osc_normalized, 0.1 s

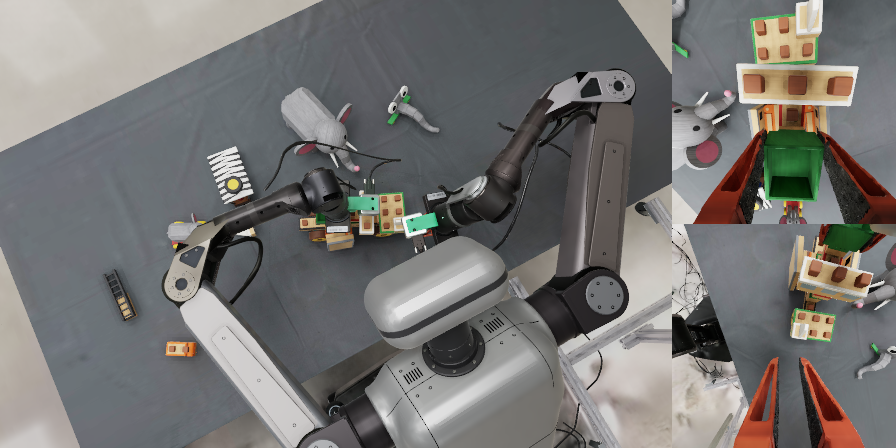R 246 -129 229, 16 29 -94, 96 -28 7, 21. L 371 3 184, -3 -18 -98, -88 48 -6, 52. Camera 151 139 1281, 18 -10 -98, -49 -87 0

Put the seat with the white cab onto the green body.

[0.000, 0.000, 0.000, 0.000, 0.000, 0.000, 0.58, 0.000, -0.011, -0.002, 0.004, 0.003, 0.017, 0.20]
